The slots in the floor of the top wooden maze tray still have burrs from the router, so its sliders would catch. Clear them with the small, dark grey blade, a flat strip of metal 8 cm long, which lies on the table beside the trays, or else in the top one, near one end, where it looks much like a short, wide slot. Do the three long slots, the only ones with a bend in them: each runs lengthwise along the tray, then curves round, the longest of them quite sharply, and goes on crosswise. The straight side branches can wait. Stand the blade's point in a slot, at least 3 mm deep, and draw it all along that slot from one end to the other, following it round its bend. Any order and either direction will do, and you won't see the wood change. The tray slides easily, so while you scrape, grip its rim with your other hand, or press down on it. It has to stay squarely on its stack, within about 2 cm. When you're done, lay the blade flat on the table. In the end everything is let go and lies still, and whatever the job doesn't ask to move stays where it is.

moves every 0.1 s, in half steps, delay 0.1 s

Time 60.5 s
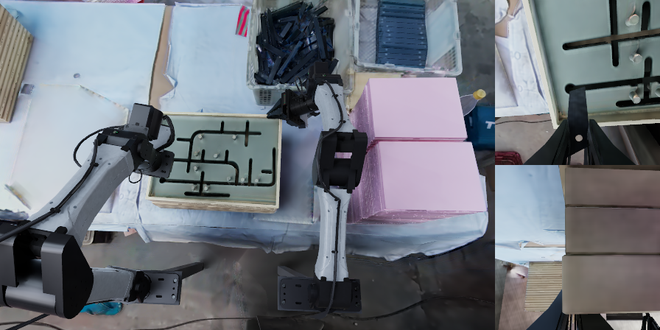C573 R517713357424565503497501400006 L440689305493599511598509484017

L465496496510476501490
L467496494508478501490
L473496495506482501490
L477496494506488501490
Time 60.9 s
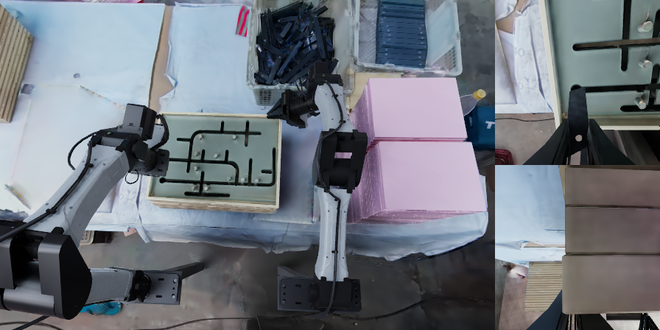C573 R517713357424565503497501400006 L437690306492599512599509491017

L481496494506490501490
L481496494506490501490
L483496494506492503490
L483496494506492501490
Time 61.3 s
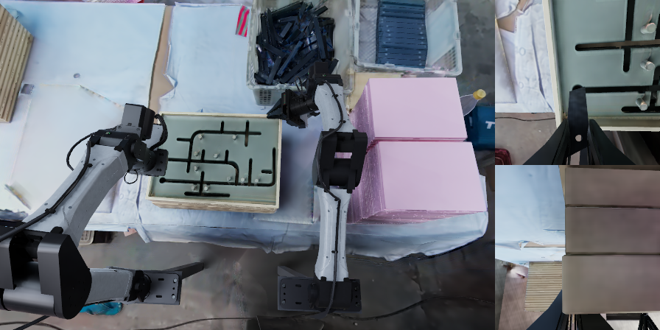C573 R517713357424565503497501400006 L437690306492599513599509492017

L487494495504492502490
L492496497502494502490
L496500498
hold
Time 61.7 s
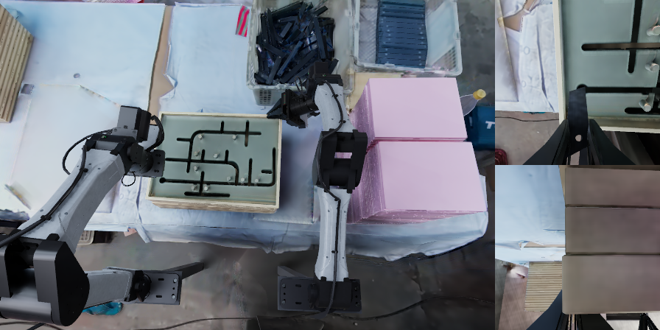C573 R517713357424565503497501400006 L435689305491599514599510495017

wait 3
L500518498492500503490
L502532496486500504490
L501542494483500506490
L504536496484500504490
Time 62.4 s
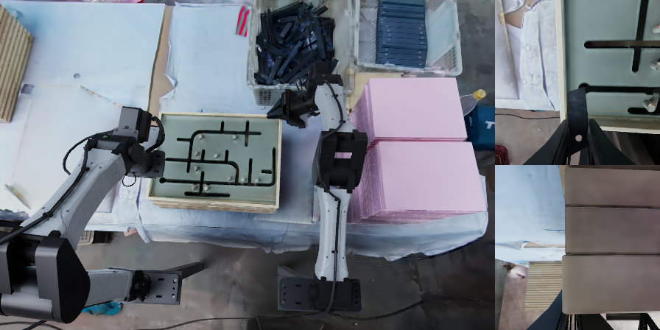C573 R517713357424565503497501400006 L434692304489599510599511496017

L504528498486500504490
L506526499488500503490
L506526499486502504490
L506524501488502503490
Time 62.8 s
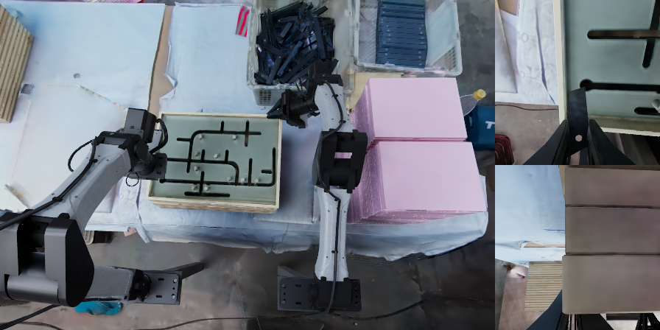C573 R517713357424565503497501400006 L434696303488599504599513497017

L506520503488502503490
L509512507492502503490
L509512509494502503490
L509512509492502503490
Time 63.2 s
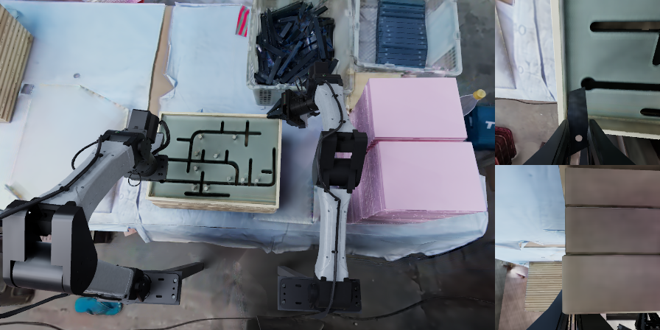C573 R517713357424565503497501400006 L433699302486599501599514497017

L511510509494504503490
L511506509496504500490
L511500509
L511500509
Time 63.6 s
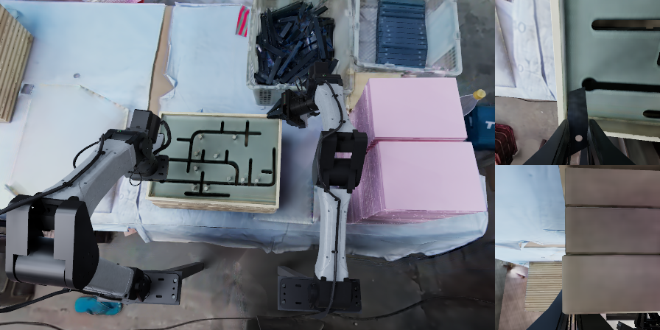C573 R517713357424565503497501400006 L433700302486599499599514497017

L511500509
L511500509
L511502507
L509502505
L504502502
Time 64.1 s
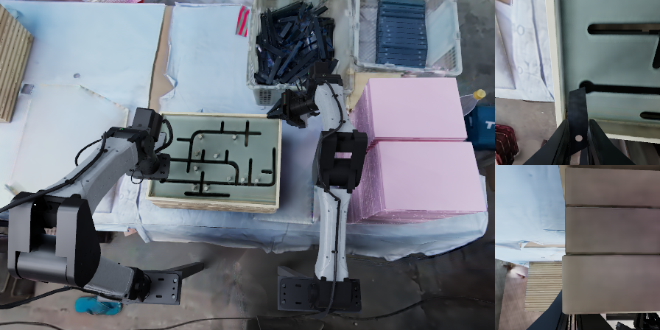C573 R517713357424565503497501400006 L434700303486599499599514496017

hold
hold
hold
L502504496496500500490
L503510494494502501490
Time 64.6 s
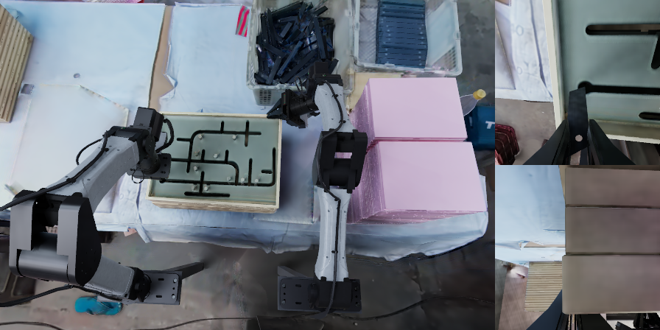C573 R517713357424565503497501400006 L434700303485599498599514495017

L503510494
L501510494494500501490
L499512494
L499516492494500501490
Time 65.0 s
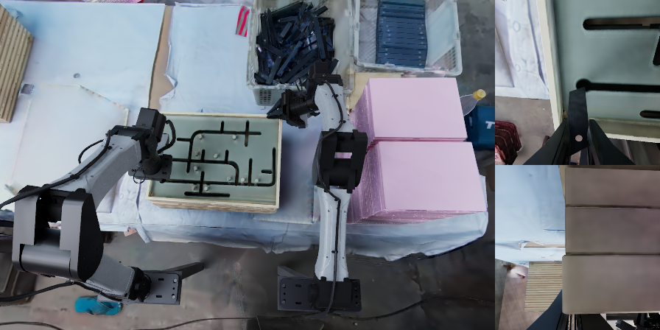C573 R517713357424565503497501400006 L435702302485599495599515494017

L499516492494500501490
L504514498
L510510501
L515508504
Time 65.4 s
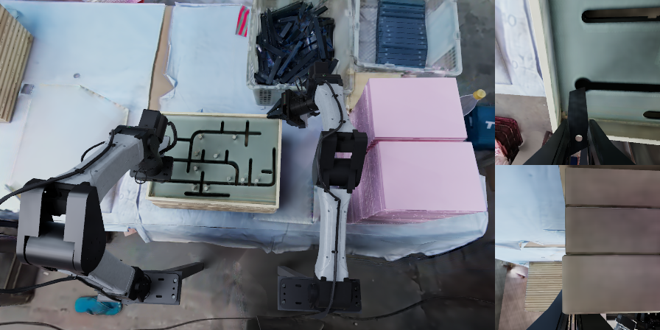C573 R517713357424565503497501400006 L435704301485598492599515493017

L517506506
L517506506500498500490
L517506508
L515506506
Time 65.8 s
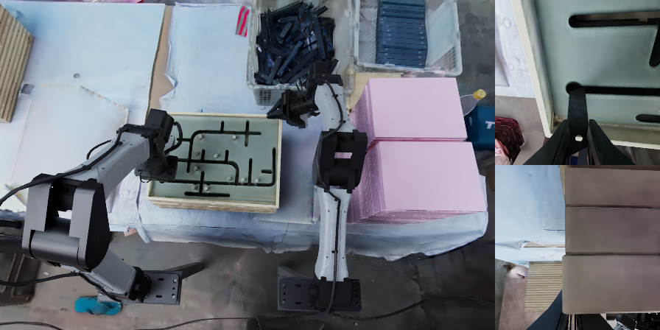C573 R517713357424565503497501400006 L438705302484598492599515492017

L513506505500498500490
L508504503
L504502502
hold
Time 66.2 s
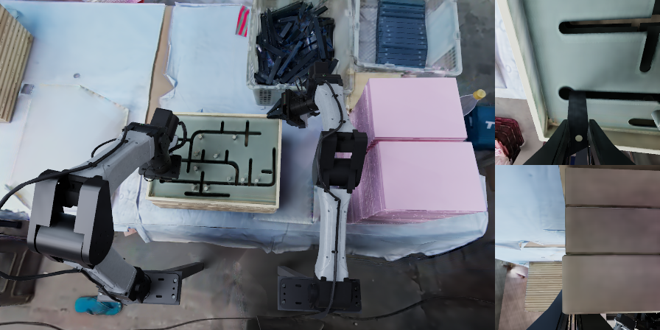C573 R517713357424565503497501400006 L439706303484598492598515492017

hold
L518502498500502496490
L536504496499508494490
L550504497499512494490
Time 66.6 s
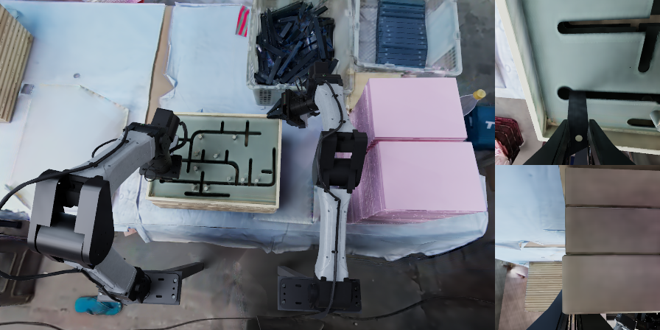C573 R517713357424565503497501400006 L441706303484598492598516491017

L554502498499514494490
L559502502499516494490
L561502501497516494490
L563500503497510494490
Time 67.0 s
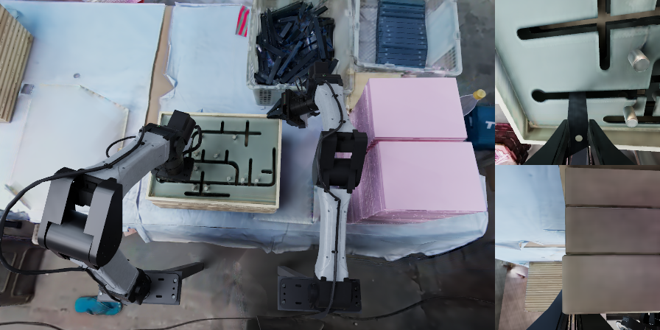C573 R517713357424565503497501400006 L449706302484598493597515482017

L565498503499506494490
L564498501501500494490
L566498501501498494490
L564500501501496492490
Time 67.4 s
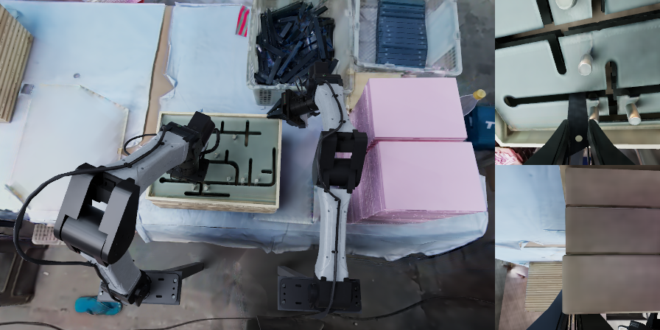C573 R517713357424565503497501400006 L460706302484598492596514477017

L563500501499494492490
L554500500499480492490
L548498499499468494490
L542498497501456494490
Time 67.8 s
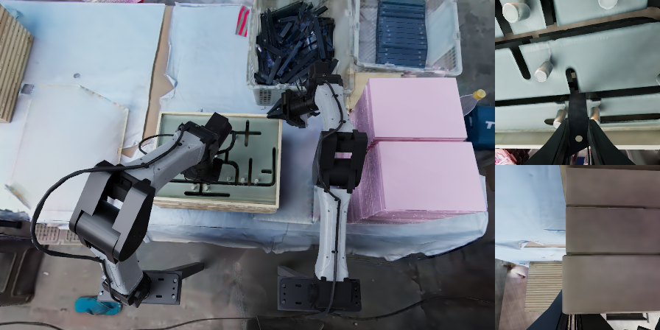C573 R517713357424565503497501400006 L468706302486599492598512482017

L540500494499450494490
L543500491499470494490
L547502487499494494490
L555502484499518494490
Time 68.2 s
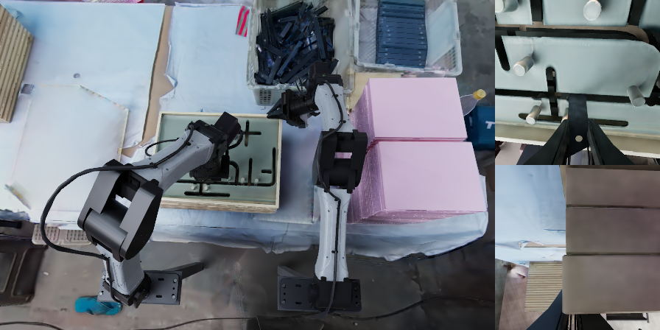C573 R517713357424565503497501400006 L475706302489599491599511498017

L559502486499532494490
L561502489499534492490
L561504491497534492490
L562504493497520490490
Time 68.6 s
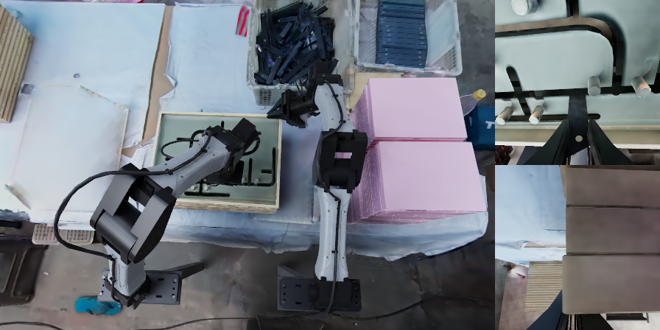C573 R517713357424565503497501400006 L485706300490599494598509483017

L561504491497510490490
L559502490495502490490
L561502489495500492490
L561502489495498492490
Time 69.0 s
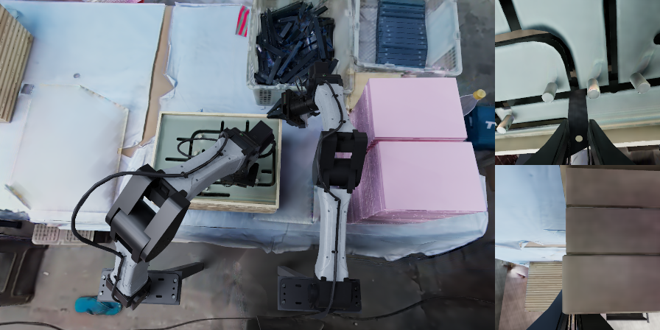C573 R517713357424565503497501400006 L494706300493600494597505478017

L561504489495498490490
L561504489493492491490
L559502492493486491490
L561504491493476493490
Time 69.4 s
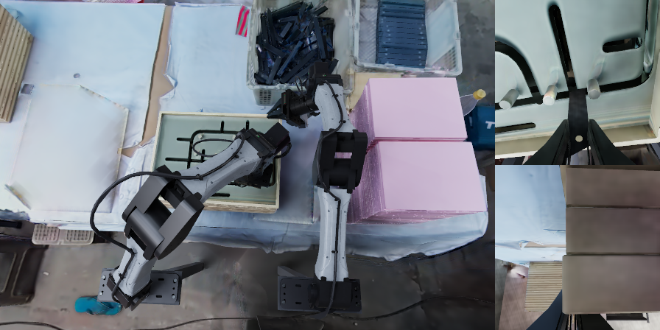C573 R517713357424565503497501400006 L505707299498600493598501479017

L559504490491470493490
L557504492491474493490
L555504492491482493490
L537504504491476495490
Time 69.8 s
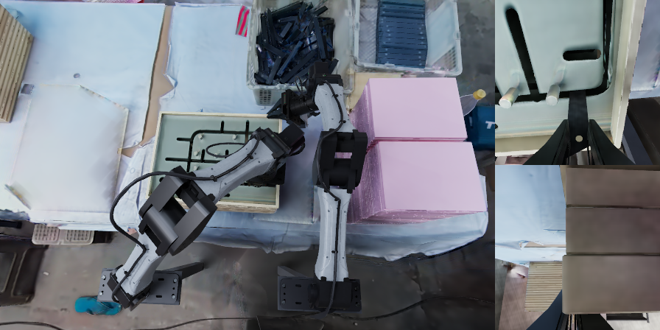C573 R517713357424565503497501400006 L515707299501600491600498491017

L520504514492466497490
L512504515494458497490
L510504517496454496490
L510502515495450494490
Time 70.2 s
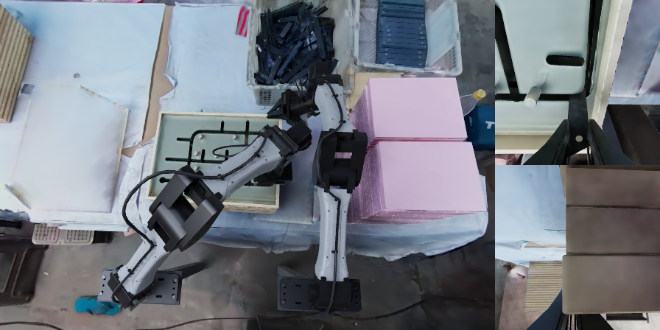C573 R517713357424565503497501400006 L518707300503599490600498504017

L508500515495448494490
L508500517495448494490
L506500517495448494490
L506500517496446496490
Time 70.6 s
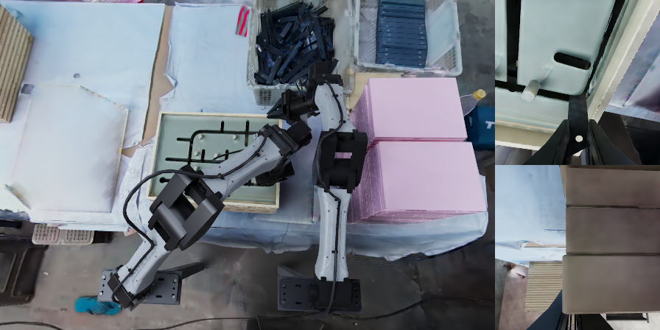C573 R517713357424565503497501400006 L518707301505599490595499530017

L506502515494444497490
L504502516496444496490
L504502516496444496490
L502500516494444497490
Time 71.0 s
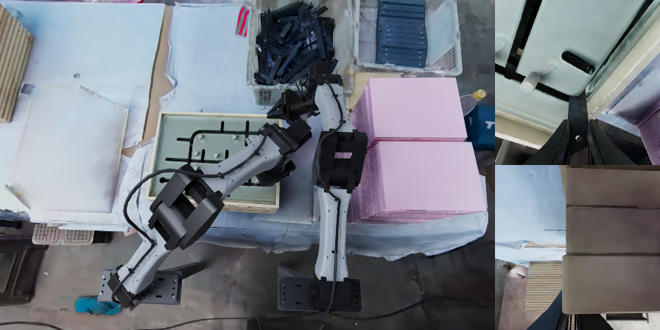C573 R517713357424565503497501400006 L519707302506599491585500553017

L502500516494444497490
L500500518494444497490
L500502518494444497490
L498504518494442497490
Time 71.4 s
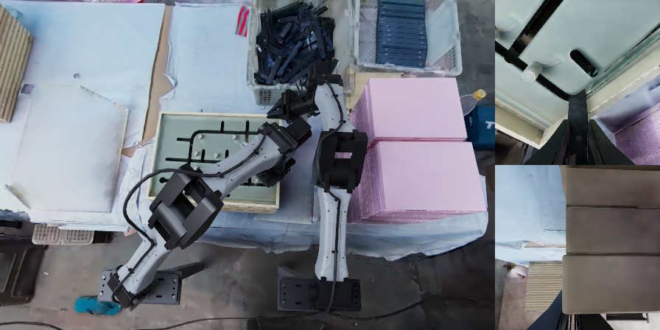C573 R517713357424565503497501400006 L520707303508599491571501570017

L496504519492442499490
L490504515490442501490
L487502513488442503490
L488504521486450502490
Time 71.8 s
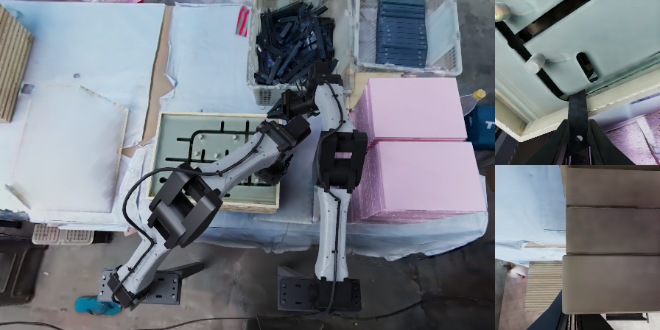C573 R517713357424565503497501400006 L520707305510599491547503588017

L489504529486456502490
L491506547490466497490
L490506559493474495490
L488506572501480494490
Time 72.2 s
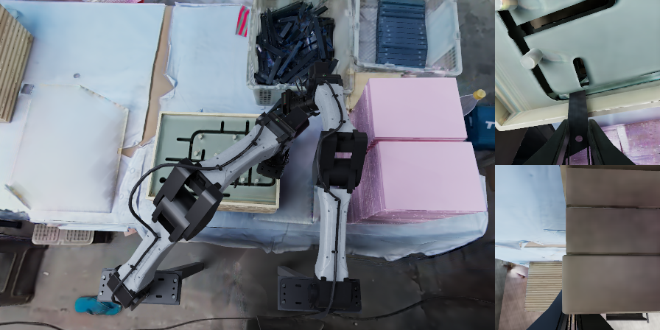C573 R517713357424565503497501400006 L520706311512599490531506595017

L489506570508484495490
L490506559510488495490
L490506539508492497490
L488506538506494497490
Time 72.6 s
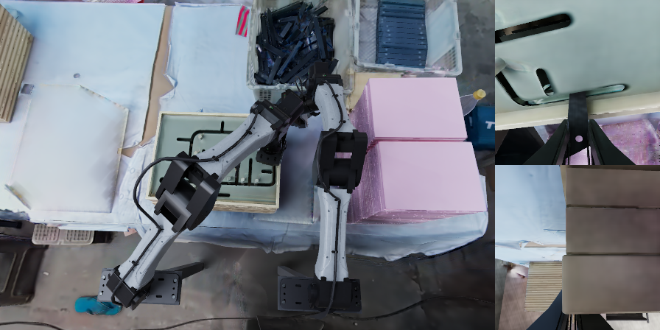C573 R517713357424565503497501400006 L520706318515599493525503597017

L486508540506492497490
L487508544508492497490
L486506542508494497490
L486506536506494499490
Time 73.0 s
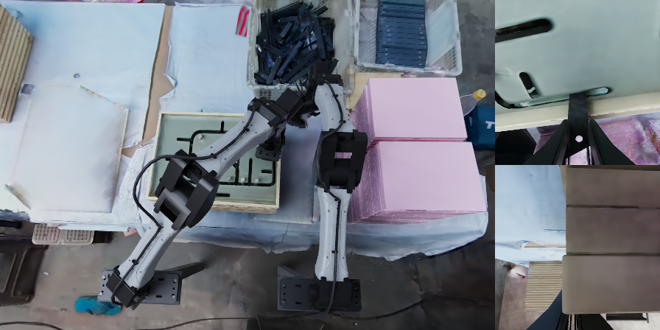C573 R517713357424565503497501400006 L520707322518598497523499597017

L486508534506494499490
L491504531506496499490
L495502531508496497490
L497500526508498497490
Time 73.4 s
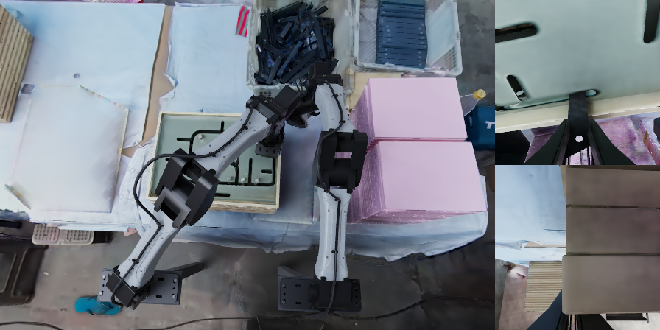C573 R517713357424565503497501400006 L520707325518598499522497597017

L496500523506498497490
L494500519
L496500519
L496500519
L496500519
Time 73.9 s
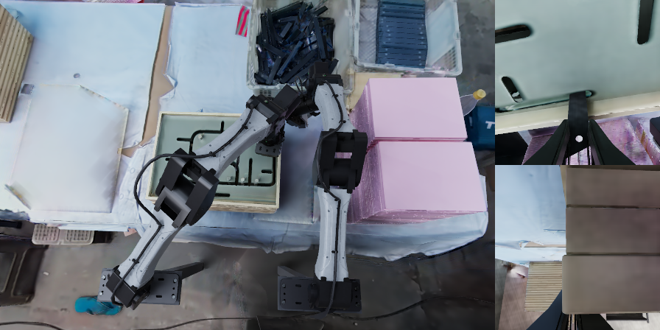C573 R517713357424565503497501400006 L520707326518598500522496597017

L496500515
L497502508
L497502508
L497502508
L497502508
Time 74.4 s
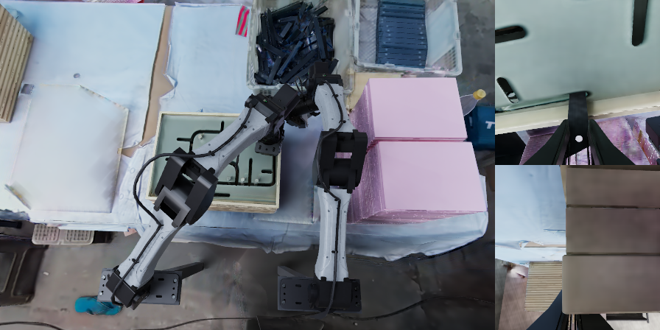C573 R517713357424565503497501400006 L520707327519598500521495598017

L497502508
L497502506
L497500506
L497502506
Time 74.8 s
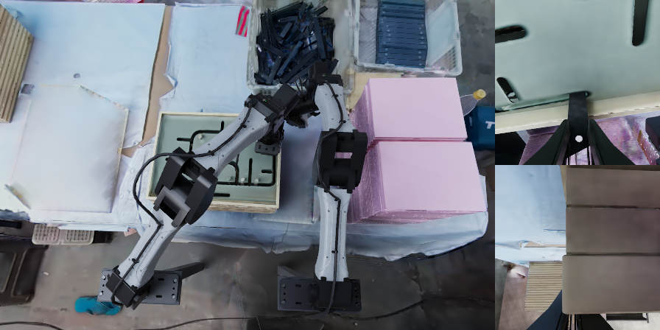C573 R517713357424565503497501400006 L520707327520598500521496598017

L490472503504500500490
L484444500508502499490
L484442500508502499490
L467420494512506501490
L450398487514508502490
L451400489514508502490
R500500496498500498531 L432414485517514508490
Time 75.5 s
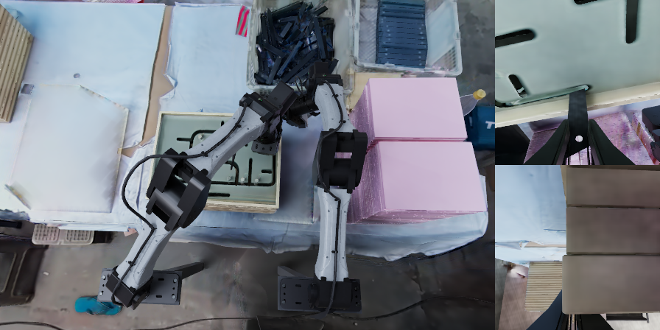C573 R517713357424565503497501400006 L517700327521598503524492597017

R500500496498500498531 L420442468513520513490
R502500496498500498521 L416460453510524515490
L413464455512528515490
L409466456514528515490
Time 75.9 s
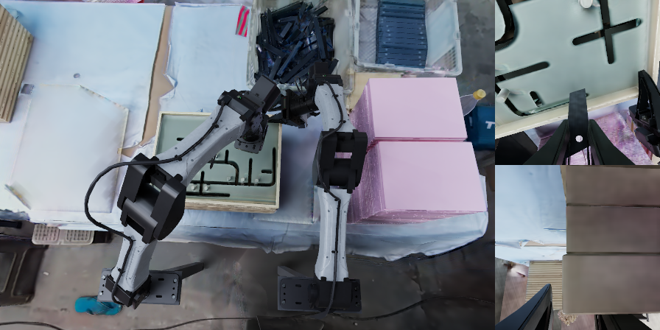C573 R516713357423564503497501400035 L504692325518598511531484594017

L407470456514530515490
L429476459507524513490
L429480459507526513490
L425484456510526515490
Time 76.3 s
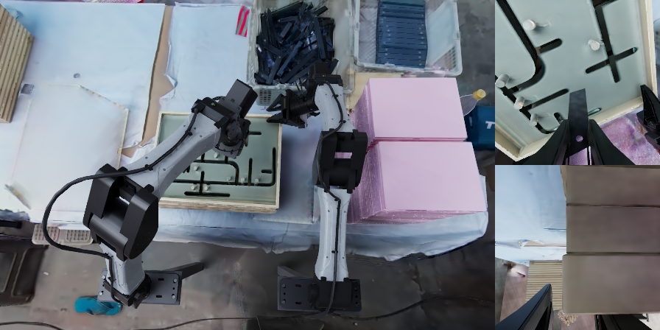C573 R516713357423564503497501400035 L492689323515598516542479589017

L410484451510528517490
L429482459509524513490
R502490498 L429484461509526513490
R502480498 L423490456508528515490
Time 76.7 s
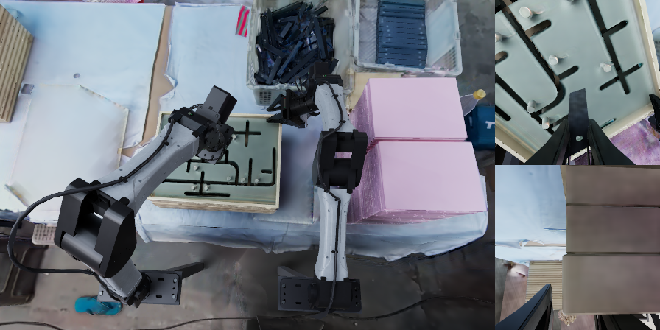C573 R516713357423564503497501400035 L481688320512597521551475583017

R502468498 L410492449508528517490
R502468500 L429488457507524513490
R502456504 L431490457507526513490
R502444504 L427494456508528515490
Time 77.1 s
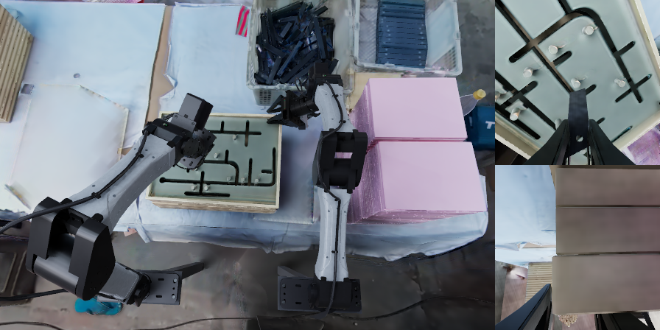C573 R517713355424565501497498400035 L469687318510596525558474577017

R501432506506500499500 L414496449508530517490
R499432510508500501500 L433494455505526513490
R497420510510500503500 L435494457507528513490
R497410508513500505500 L431498455508530515490
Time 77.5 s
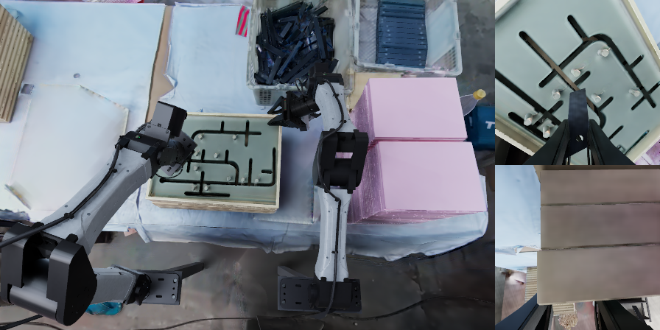C573 R517712354425566499497495400035 L457686315507595531567472569017

R496402504513500505500 L418502447508532515490
R495410507513500505500 L443500454504528514490
R494414503513500505500 L447502453503530512490
R496416496511500505500 L444504452505532511490
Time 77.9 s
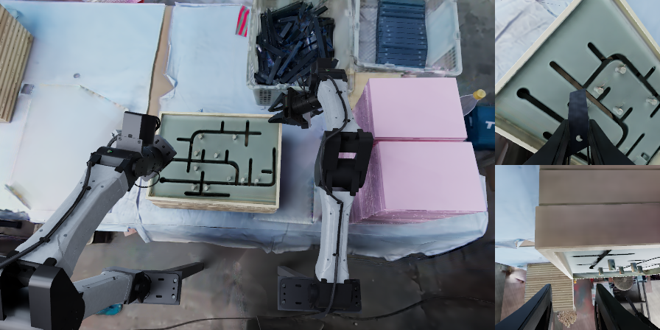C573 R517706353425567500497497400035 L444685312504593537574473561017

R495410494509500505500 L430506447505534511490
R494416501511500505500 L455504455503532508490
R495428507513500505500 L459510456503534508490
R495442507511500505500 L455516455505536508490
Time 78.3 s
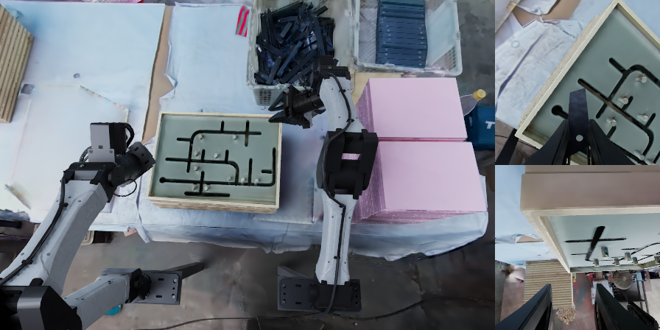C573 R517700351425567500497496400035 L431684309501591541581475553017

R495452509509500505500 L442516450507538509490
R495452509511500505500 L471514457503534506490
R495452511511500505500 L480526460505536506490
R495452509509500505500 L476540462507538505490
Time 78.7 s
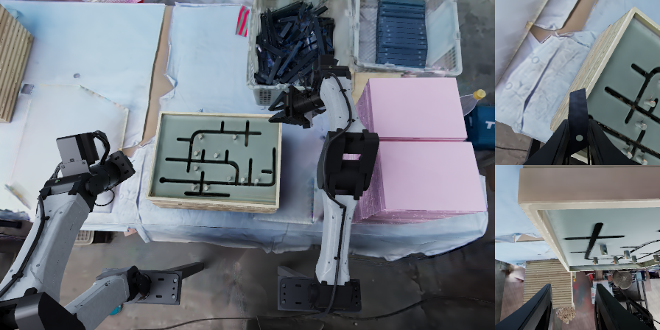C573 R517700350425567500497496400035 L418685306499589546587478544017

R495452511511500505500 L467550455507538507490
R495462511509500505500 L475562458507542507490
R495476509506500503500 L486574463507544505490
R496490504 L494588460504544504490
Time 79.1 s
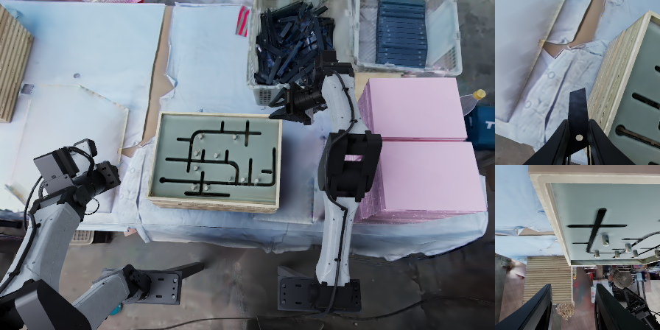C573 R517695351425566502497500400035 L407691304498585553593482533017

R498496504 L514566464500536500490
R500496504 L523566467502538500490
R500496504 L520572478508538501490
R500498504 L519588470506536501490
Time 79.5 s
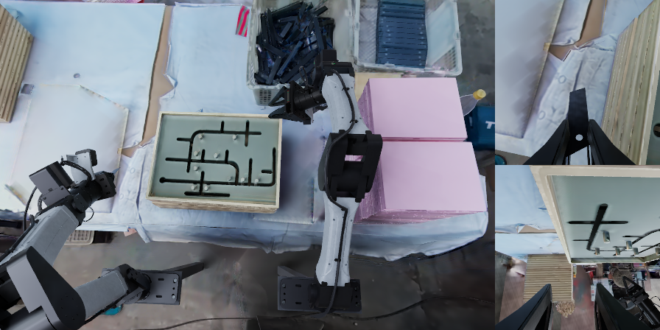C573 R517694352424565502497501400035 L399702303499581559598488518017

L533598466502540500490
L539594472506540501490
L544586475506540501490
L551588470506538499490
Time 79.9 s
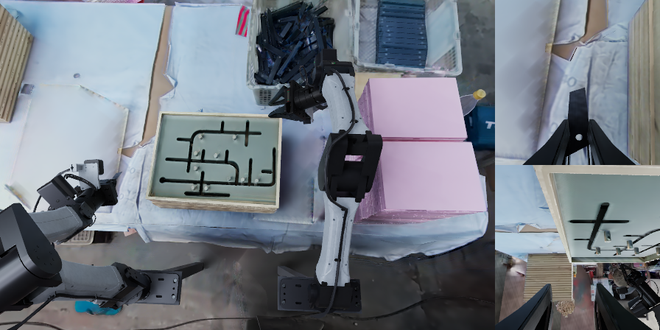C573 R517693352424565503497501400035 L397717301502578563600494504017

L550588474508538499490
L552582474506536497490
L552580474506536497509
L544574483510536499500
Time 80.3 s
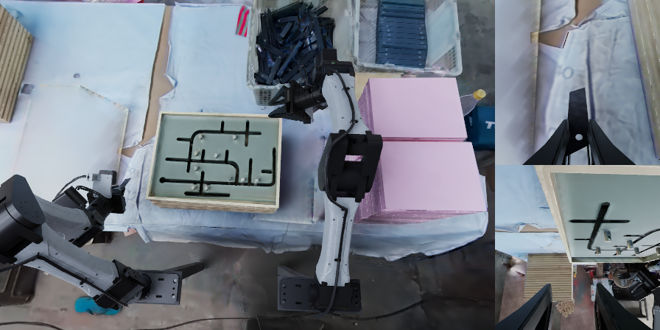C573 R517693352424565503497501400035 L398732299506575566600499491017

L539550488508528497500
L537536490506522495500
L531528493508520495500
L529536489503516494500
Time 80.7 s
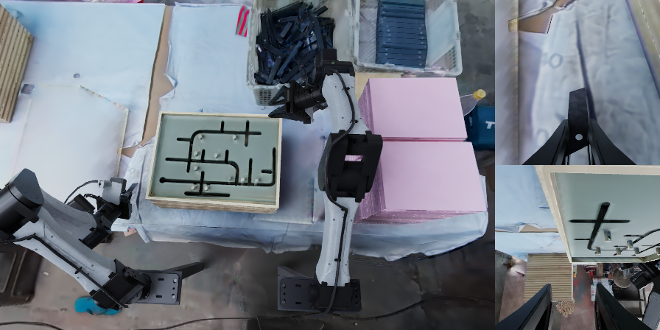C573 R517693352424565503497501400035 L399742298510573567598503483017

L530536483501512492500
L533522486499510492500
L532522482497508490500
L532522482497508490500
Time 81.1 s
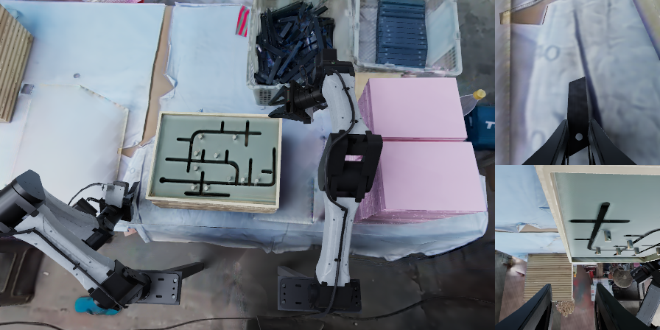C573 R517693352424565503497501400035 L399746298511572569598503481017

L530524483497508492500
L531516485497508492500
L531514485497508490500
L531514485497508490500
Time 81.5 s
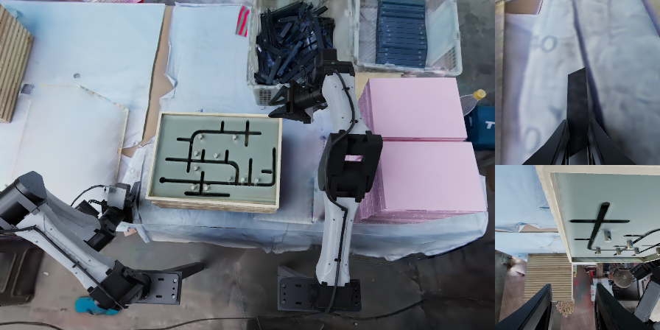C573 R517693352424565503497501400035 L399749297511572569598504480017

L531516485497508490500
L532518482497506492500
L532516482497506492500
L532512482495506490500
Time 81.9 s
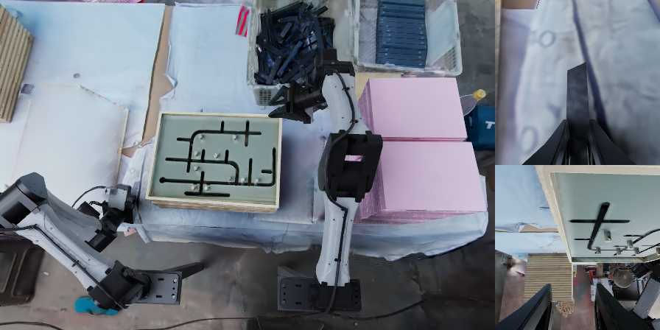C573 R517693352424565503497501400035 L399751297511571570598504480017

L532512482491506491500
L530510483491506491500
L530510483491506491500
L530510483491506491500
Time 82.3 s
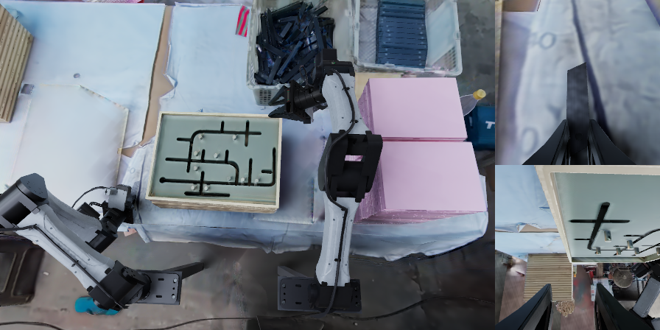C573 R517693352424565503497501400035 L399751297511570571598505480017

L530510483491506491500
L530510483491504491500
L528510483491504491500
L530510483491504491517
